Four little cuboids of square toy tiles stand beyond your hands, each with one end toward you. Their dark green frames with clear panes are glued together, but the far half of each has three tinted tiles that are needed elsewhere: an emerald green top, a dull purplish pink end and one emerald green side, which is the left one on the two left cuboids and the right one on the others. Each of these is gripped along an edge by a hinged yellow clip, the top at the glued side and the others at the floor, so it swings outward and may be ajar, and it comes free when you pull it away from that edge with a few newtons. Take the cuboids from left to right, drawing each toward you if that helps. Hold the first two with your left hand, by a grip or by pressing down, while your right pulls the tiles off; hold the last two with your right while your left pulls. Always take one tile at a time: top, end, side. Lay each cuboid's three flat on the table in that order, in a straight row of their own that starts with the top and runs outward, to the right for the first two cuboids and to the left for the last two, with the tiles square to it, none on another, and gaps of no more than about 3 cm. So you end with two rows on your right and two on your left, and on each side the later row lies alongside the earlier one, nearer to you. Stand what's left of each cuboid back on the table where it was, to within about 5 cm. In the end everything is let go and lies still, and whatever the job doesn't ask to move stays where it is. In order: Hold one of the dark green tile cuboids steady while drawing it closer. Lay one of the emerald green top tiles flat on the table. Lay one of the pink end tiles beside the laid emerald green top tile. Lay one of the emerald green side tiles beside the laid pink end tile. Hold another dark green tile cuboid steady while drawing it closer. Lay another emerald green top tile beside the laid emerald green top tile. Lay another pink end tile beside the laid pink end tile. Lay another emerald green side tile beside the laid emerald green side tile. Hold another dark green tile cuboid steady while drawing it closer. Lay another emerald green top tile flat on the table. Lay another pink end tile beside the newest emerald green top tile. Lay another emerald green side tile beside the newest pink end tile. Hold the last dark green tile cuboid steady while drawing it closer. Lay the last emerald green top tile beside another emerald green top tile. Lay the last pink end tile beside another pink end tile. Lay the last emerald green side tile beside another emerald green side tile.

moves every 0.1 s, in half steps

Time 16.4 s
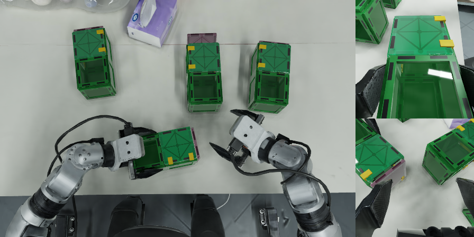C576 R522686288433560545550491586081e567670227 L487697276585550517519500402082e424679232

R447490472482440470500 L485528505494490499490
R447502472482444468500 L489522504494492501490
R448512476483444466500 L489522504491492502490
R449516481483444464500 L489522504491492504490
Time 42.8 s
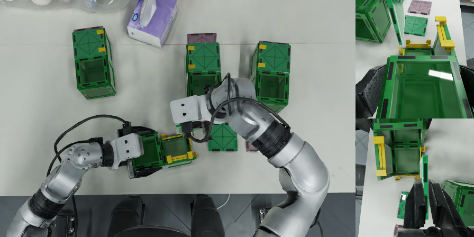C576 R509689291457590489480503598006e554647256 L485696277584551519522500403081e423679231

R644518517522504501495 L433458514498466500490
R644516515538506502495 L418444521501458496490
R637506509546506504495 L407438521503454495490
R620496505548504504495 L404440518503454495490
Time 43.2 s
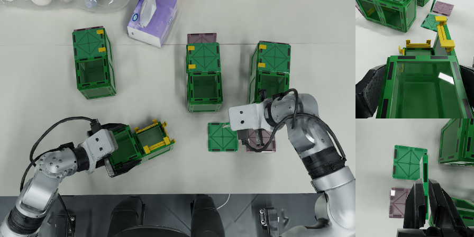C576 R537692293457590510487483598006e567647242 L471688280576552539545500411081e419676223

R610492501544504505495 L399444511503454497490
R603494498540504505495 L394448508503452497490
R592508491538506506495 L383454501503448497490
R589520485538506506495 L372458497503444497490
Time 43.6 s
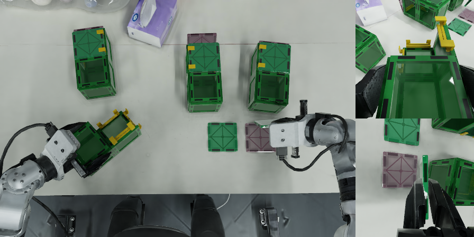C576 R555693291456584532491461592006e572646231 L452681280562551560569500428081e417673215

R584532481536508506495 L358468496503442497490
R582538481534508505495 L349476496503440497490
R572536481528506502495 L351494525502436498490
R560534480522506501495 L356506553502434498490
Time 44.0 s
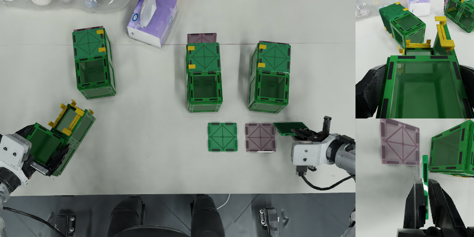C576 R568699289455574549497443582006e573650228 L429677282538548579590501456081e418673210

R545524483515504499495 L388526584500436498490
R534520483507504497495 L416542596497438497490
R523518487 L447556605494442499490
R515520487 L459568604492444498490
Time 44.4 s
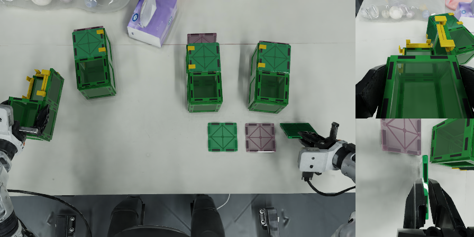C576 R572702288455571554498438579006e572654229 L416681301508545589600500491081e421678224

R511518488 L471574594492448500490
R509510488 L477572585493452503490
R509510486496502499540 L486560565495462503490
R508512483496502499540 L489548549497470503490
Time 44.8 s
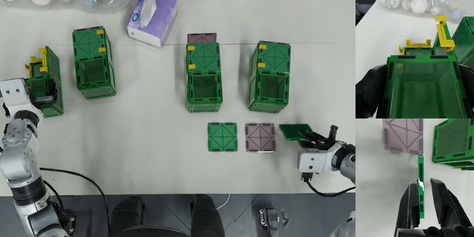C576 R572703287455571555498438578025e572655229 L414693316485548586598499518081e430683237

R510514482497502497540 L491530531499482504490
R509516479497502497533 L495518522499490504490
R509514479497502497520 L499512512
R509514479496502499508 L505512507
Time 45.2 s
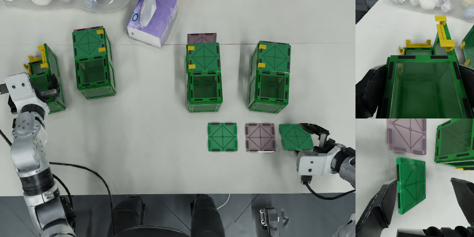C576 R572704286455570555498438578068e572655228 L413697319478549584597500525081e433683240

R511514480 L505506505
R511514480 L505502503
R514502474495502497500 L506502501500500500514
R518486471495502497500 L506502501500502500505
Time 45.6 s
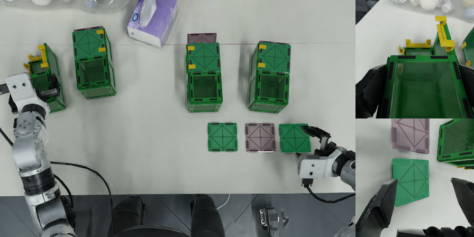C576 R573703284455571555497438578068e572654227 L413697319477548585597500526083e434683240

R518468473 L506482501
R515458479 L506462501
R508472483 L506450499
R503492488 L504452499
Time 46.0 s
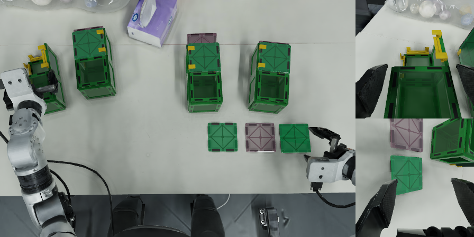C576 R574697282455571555497437578068e573649224 L413690320477547585597501525085e433682242

R506506489 L505472497
R511508488494504499500 L505490497
R511508488494504499500 L504502499
R508508490 L504502499
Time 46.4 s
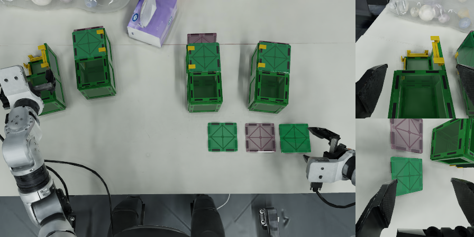C576 R574697282455571555497438578068e573649224 L413687319477548585597501525085e432680243

R508506491 L504502501
R508504493
R505504495
R501502496
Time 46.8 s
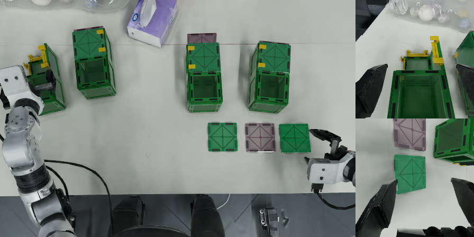C576 R575697281456572554498439580068e573649224 L413688319478548585597501525085e432680243

hold
hold
hold
hold
L525490507
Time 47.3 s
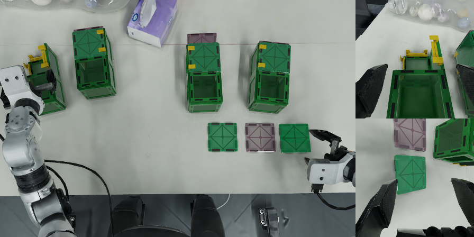C576 R575697281456572554498439580068e573649224 L414688320478548585597501525085e433680244

L550482515501500496500
L585472524503506488500
L605472527504510480500
L608492531505512478500
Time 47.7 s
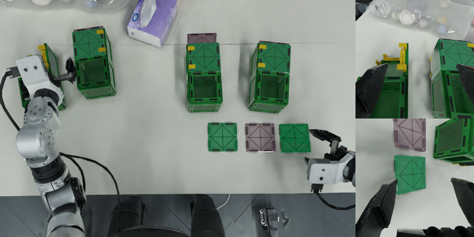C576 R575697281456572554498439579068e573649224 L429683324485548587597492521085e440680250

L599512534505512478500
L575524531503508484500
L560526525503508488500
L535514516503504495500
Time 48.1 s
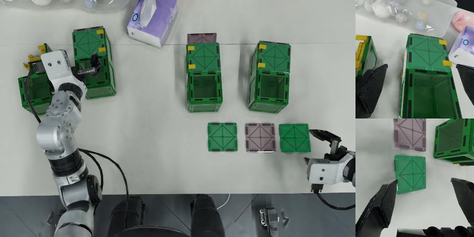C576 R575697281456572554498439580068e573649224 L440687329494548588597481517085e447682251

L516504510
L509500504
L508500502
L508498502
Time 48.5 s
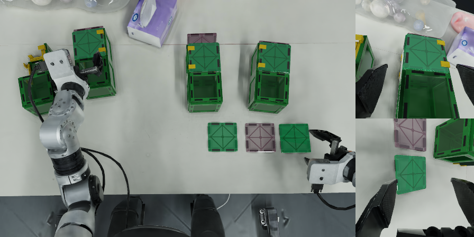C576 R575697281456572554498439580068e573649224 L441687329495547588597480517085e448682251

L508498502
L506498501
L504498501
hold
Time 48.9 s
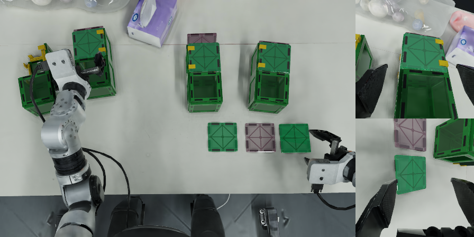C576 R575697281456572554498439580068e573649224 L442687330495547588597480516085e448682251

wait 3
L504508499
L506518499
L504528499
L502536500
